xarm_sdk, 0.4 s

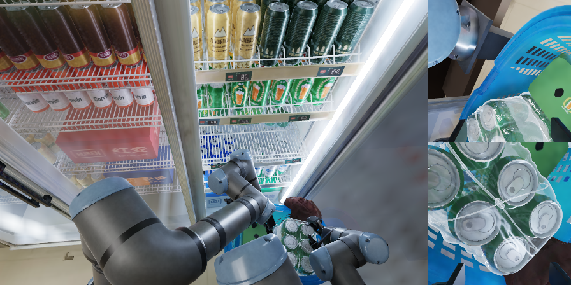R 312 -398 -38, 36 8 -93, 78 51 35, 88. L 310 -183 9, -66 -29 -69, 53 47 -71, 87. Camera 73 2 890, 60 0 -80, -1 -100 0
right.set_servo_cartesian([312.0, -397.7, -37.6, 159.3, 7.0, 120.4])
right.set_gripper_position(850)
left.set_servo_cartesian([309.6, -183.1, 9.0, -134.3, -9.0, 122.1])
left.set_gripper_position(848)

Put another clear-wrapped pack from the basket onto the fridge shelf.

right.set_servo_cartesian([307.1, -398.4, -60.4, 155.8, 7.9, 115.8])
left.set_servo_cartesian([312.0, -183.3, 6.6, -134.4, -9.1, 122.2])
